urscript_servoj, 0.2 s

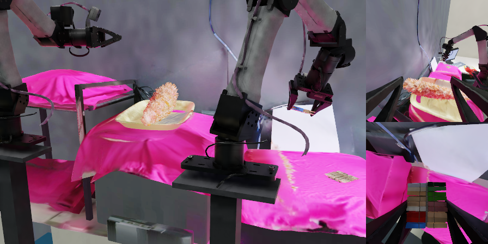R joints -29 112 82 -53 -27 -42, 381 -429 389, 32 34 -88, 30 -92 -25, 64. L joints 5 82 45 37 71 -1, 355 179 597, 40 -92 0, -92 -40 1, 88. Camera -684 -475 591, 90 36 -23, 37 -93 0
servoj([-0.5017, 1.9541, 1.4386, -0.9202, -0.4738, -0.7299]) # right
rq_move(72) # right
servoj([0.0819, 1.4313, 0.7828, 0.6503, 1.2440, -0.0143]) # left
rq_move(5) # left

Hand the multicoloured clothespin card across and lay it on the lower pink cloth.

servoj([-0.5537, 1.9847, 1.3748, -0.8175, -0.4490, -0.7985]) # right
rq_move(91) # right
servoj([0.0827, 1.4297, 0.7824, 0.6486, 1.2465, -0.0117]) # left
rq_move(1) # left
